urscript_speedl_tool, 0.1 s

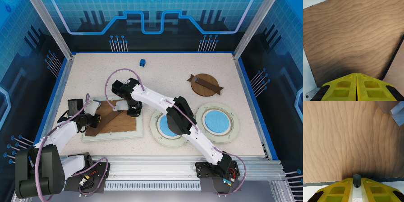R -90 812 390, 1 100 -1, 0 1 100, 9. L -296 812 366, 17 84 51, 95 -1 -31, 0. Camera 844, 0 87 50, 100 0 0

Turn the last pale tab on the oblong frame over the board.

speedl(in_tool([-0.005, 0.000, 0.000, 0.03, 0.00, 0.06]), a=5) # right
rq_move(235) # right
speedl(in_tool([-0.001, -0.003, -0.001, 0.00, 0.00, 0.00]), a=5) # left
rq_move(255) # left
